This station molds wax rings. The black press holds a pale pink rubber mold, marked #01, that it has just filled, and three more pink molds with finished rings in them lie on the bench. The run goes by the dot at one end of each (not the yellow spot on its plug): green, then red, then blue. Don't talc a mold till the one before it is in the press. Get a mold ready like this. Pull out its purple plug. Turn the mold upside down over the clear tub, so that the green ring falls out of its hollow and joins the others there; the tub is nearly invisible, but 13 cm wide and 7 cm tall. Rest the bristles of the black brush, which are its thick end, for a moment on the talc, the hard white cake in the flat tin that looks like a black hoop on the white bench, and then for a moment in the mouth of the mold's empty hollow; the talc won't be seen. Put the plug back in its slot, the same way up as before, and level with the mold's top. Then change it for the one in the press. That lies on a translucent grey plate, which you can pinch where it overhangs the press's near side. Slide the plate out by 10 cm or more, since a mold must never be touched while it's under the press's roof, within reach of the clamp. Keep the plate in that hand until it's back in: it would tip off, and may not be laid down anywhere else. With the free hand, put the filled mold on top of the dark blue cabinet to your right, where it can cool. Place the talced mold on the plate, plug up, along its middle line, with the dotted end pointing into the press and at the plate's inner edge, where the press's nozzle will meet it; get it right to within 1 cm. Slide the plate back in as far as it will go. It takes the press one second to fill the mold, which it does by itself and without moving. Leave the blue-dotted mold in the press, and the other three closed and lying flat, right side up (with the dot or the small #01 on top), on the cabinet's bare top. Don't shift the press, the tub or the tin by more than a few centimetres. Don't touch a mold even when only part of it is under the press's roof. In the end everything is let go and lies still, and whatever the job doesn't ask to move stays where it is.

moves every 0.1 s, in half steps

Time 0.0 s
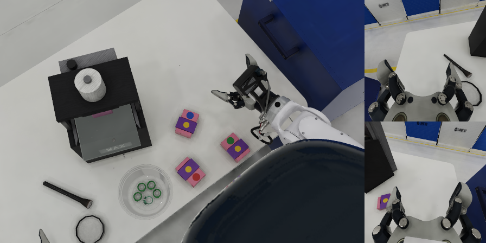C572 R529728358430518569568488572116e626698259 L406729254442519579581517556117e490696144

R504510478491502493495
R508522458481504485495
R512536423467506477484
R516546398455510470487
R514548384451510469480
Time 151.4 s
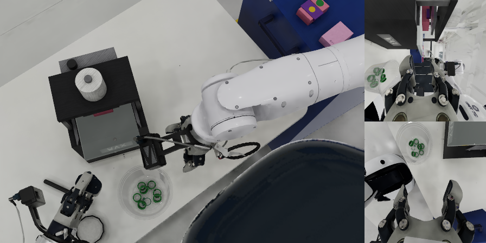C572 R501715303469595492474499597088e595649329 L450716290539500592502400499034e478703175

done
